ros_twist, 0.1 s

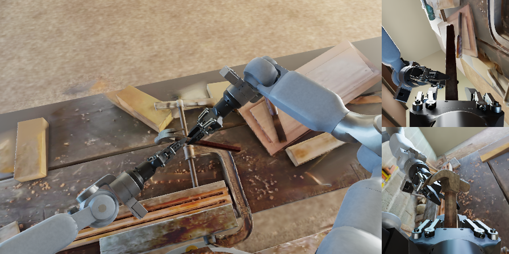R 432 -78 248, -31 81 -49, 86 3 -50, 24. L 429 -49 257, 52 -84 -14, 31 34 -89, 53. Camera 107 1 965, 45 -12 -88, -25 -97 0

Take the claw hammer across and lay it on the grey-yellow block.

right_twist: {linear: {x: 0.000, y: 0.000, z: 0.000}, angular: {x: 0.00, y: 0.00, z: 0.00}}
right_gripper: {position: 0.000}
left_twist: {linear: {x: 0.017, y: -0.018, z: 0.002}, angular: {x: -0.08, y: -0.05, z: 0.02}}
left_gripper: {position: 0.054}
